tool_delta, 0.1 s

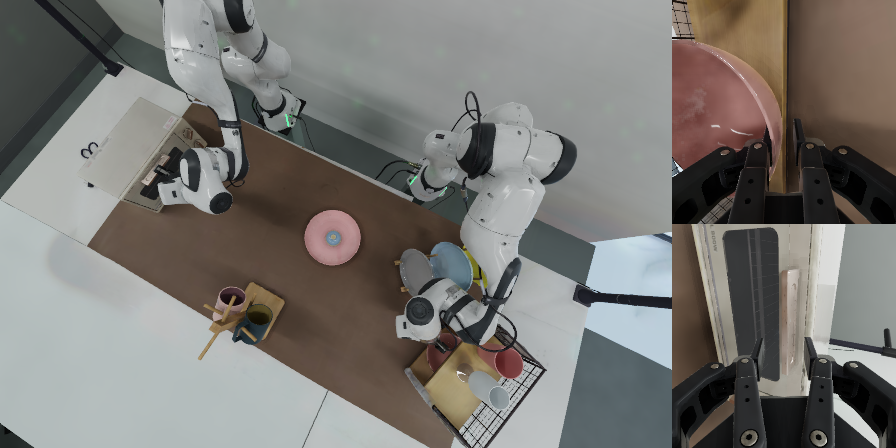R -595 769 349, -81 41 43, -36 -91 19, 41. L 342 914 -222, 38 84 -39, -58 55 60, 20. Camera 967, 0 98 22, 100 0 0

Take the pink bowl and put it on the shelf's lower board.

R500500500500500500499 L500500501499499500530
